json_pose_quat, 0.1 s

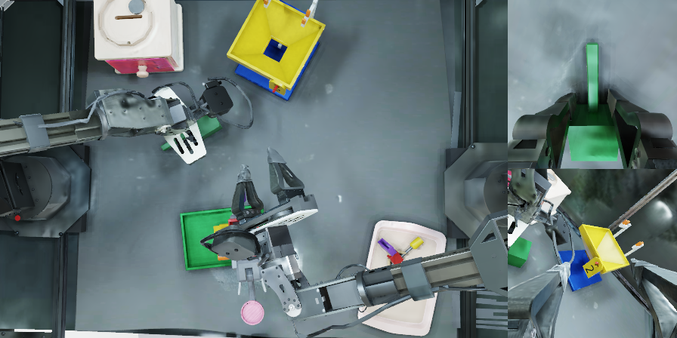R 45 9 233, 93 31 -21, 36 -65 67, 59. L 119 166 20, 0 -3 -100, 86 51 -1, 35. Camera 6 -4 876, 5 3 -100, 1 -100 -3
{"right": {"position": [0.045, 0.009, 0.233], "rotation": [0.136, 0.669, 0.397, 0.614], "gripper": 0.059}, "left": {"position": [0.119, 0.166, 0.020], "rotation": [0.009, 0.494, 0.870, -0.013], "gripper": 0.035}}

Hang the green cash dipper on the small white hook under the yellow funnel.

{"right": {"position": [0.044, 0.008, 0.242], "rotation": [0.127, 0.671, 0.389, 0.619]}, "left": {"position": [0.117, 0.169, 0.016], "rotation": [0.006, 0.494, 0.869, -0.008]}}
